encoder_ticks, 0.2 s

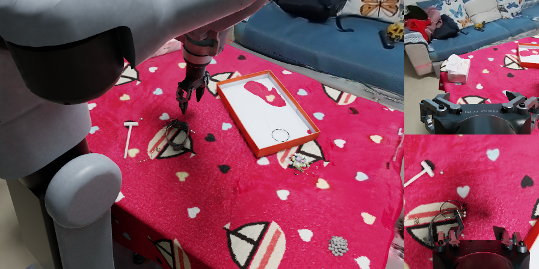R joints 25 80 -102 88 69 -36 -18, 407 21 68, 0 16 -99, 100 8 1, 61. L joints 129 -72 -75 -136 -27 31 30, 302 355 241, 79 -18 -58, -25 -97 -4, 102. Camera -142 -528 780, 50 46 -73, 67 -74 0
2332,2962,883,3048,2829,1635,1845,61,3514,1234,1194,499,1740,2396,2390,102

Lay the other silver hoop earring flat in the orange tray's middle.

2344,3003,867,3119,2862,1641,1896,62,3514,1234,1194,499,1740,2396,2390,102
